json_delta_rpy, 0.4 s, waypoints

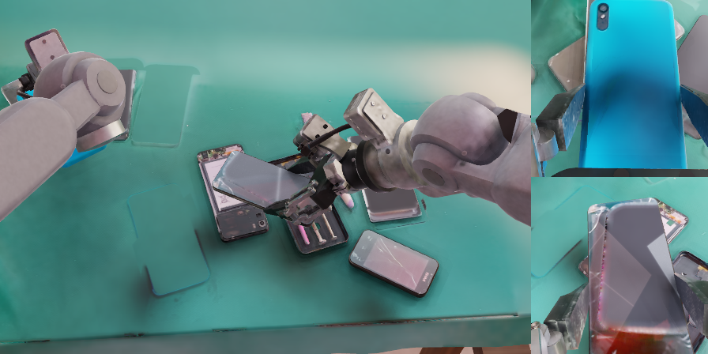R 619 -2 80, 31 60 -74, 88 -47 -1, 71. L 774 320 65, 55 33 -77, 52 -85 0, 77. Camera 103 45 853, 57 -3 -82, -5 -100 0

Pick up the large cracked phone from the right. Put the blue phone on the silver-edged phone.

{"right": {"position": {"x": -10.6, "y": 40.5, "z": 6.8}, "rotation": {"roll": -0.6, "pitch": -0.3, "yaw": 16.9}, "grip": 0.67}, "left": {"position": {"x": 44.9, "y": 39.0, "z": -5.2}, "rotation": {"roll": 0.0, "pitch": -0.5, "yaw": 1.0}, "grip": 0.72}}
